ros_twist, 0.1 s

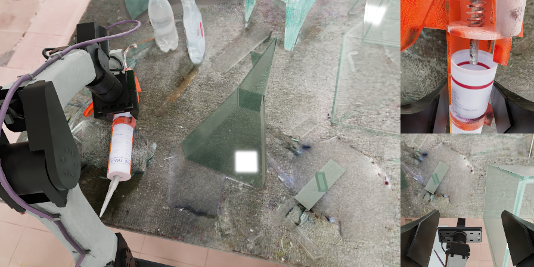R 277 -278 318, 48 -1 -87, -2 -100 0, 87. L 353 336 52, 27 7 -96, 32 -95 2, 51. Camera 0 3 709, 44 18 -88, 20 -97 -10

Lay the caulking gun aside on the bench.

right_twist: {linear: {x: 0.000, y: 0.000, z: 0.000}, angular: {x: 0.00, y: 0.00, z: 0.00}}
right_gripper: {position: 0.087}
left_twist: {linear: {x: 0.002, y: -0.003, z: -0.063}, angular: {x: 0.00, y: -0.02, z: 0.03}}
left_gripper: {position: 0.020}
